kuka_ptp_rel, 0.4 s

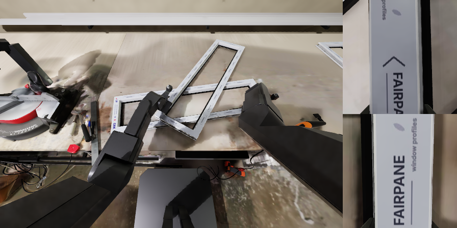R joints -44 8 -44 -29 3 -47 41, 594 -477 20, 5 -33 -94, -99 -16 0, 38. L joints 19 -2 -19 74 8 -16 -66, 586 61 65, 36 -23 -90, -55 -84 0, 38. Torso joints 20. Base. Camera 217 27 626, 50 0 -87, 0 -100 0

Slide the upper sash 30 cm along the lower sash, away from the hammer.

R: GRIP(0.0)
L: PTP_REL {A1 -0.15, A2 5.80, A3 -2.38, A4 -1.40, A5 -5.07, A6 5.76, A7 0.44}
L: GRIP(0.0)
